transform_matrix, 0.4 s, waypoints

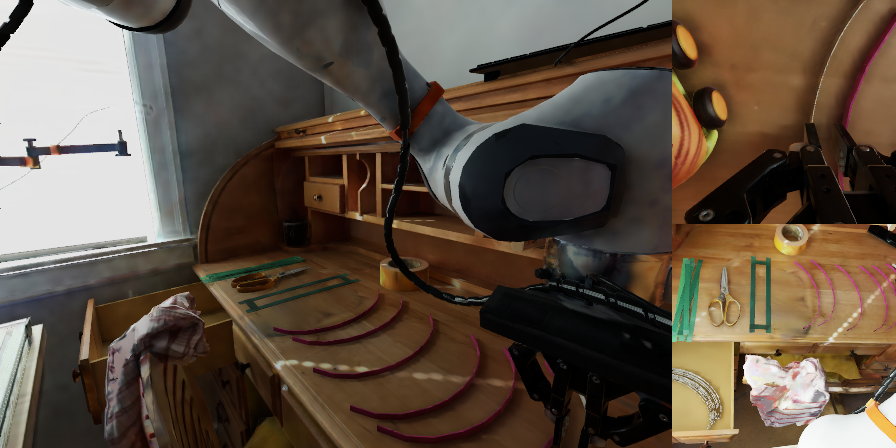R 551 -480 22, 3 4 -100, -1 100 4, 18. Camera 195 -562 316, 60 77 -20, 79 -62 -4
matrix: -0.999 -0.012 0.032 0.551 -0.011 0.999 0.036 -0.480 -0.032 0.036 -0.999 0.022; gripper: 0.018

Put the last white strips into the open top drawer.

matrix: -1.000 -0.003 0.001 0.548 -0.003 1.000 0.005 -0.486 -0.001 0.005 -1.000 0.013; gripper: 0.017
